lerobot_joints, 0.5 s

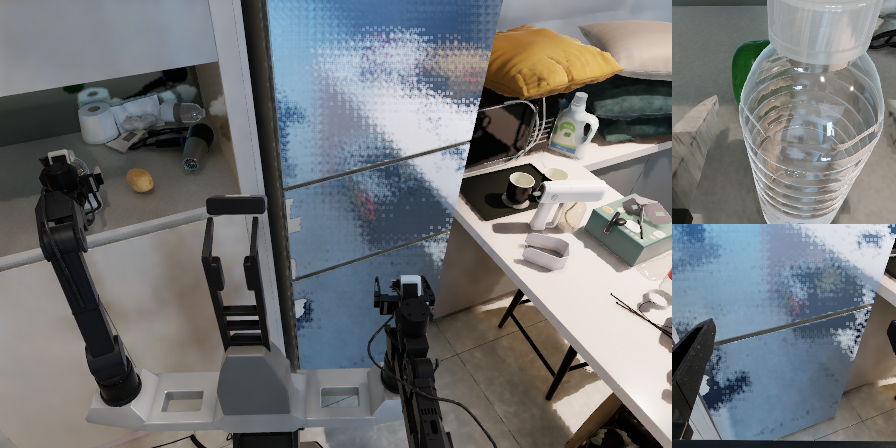R joints 1 0 0 1 -2 1, 125 -331 265, 100 -1 -5, -1 -100 -1, 101. L joints 23 98 -49 -43 -2 0, 438 485 367, 93 33 -16, 33 -94 -1, 101. Camera -597 -147 1118, 73 -3 -68, -5 -100 0
{"right_j1.pos": 1.1, "right_j2.pos": 0.1, "right_j3.pos": -0.3, "right_j4.pos": 0.6, "right_j5.pos": -1.8, "right_j6.pos": 0.6, "right_grip.pos": 100, "left_j1.pos": 23.1, "left_j2.pos": 98.2, "left_j3.pos": -48.8, "left_j4.pos": -42.6, "left_j5.pos": -2.5, "left_j6.pos": -0.3, "left_grip.pos": 100}

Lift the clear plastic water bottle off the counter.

{"right_j1.pos": 1.1, "right_j2.pos": 0.1, "right_j3.pos": -0.3, "right_j4.pos": 0.6, "right_j5.pos": -1.8, "right_j6.pos": 0.6, "right_grip.pos": 100, "left_j1.pos": 22.4, "left_j2.pos": 99.1, "left_j3.pos": -49.7, "left_j4.pos": -42.7, "left_j5.pos": -1.4, "left_j6.pos": -0.8, "left_grip.pos": 27}
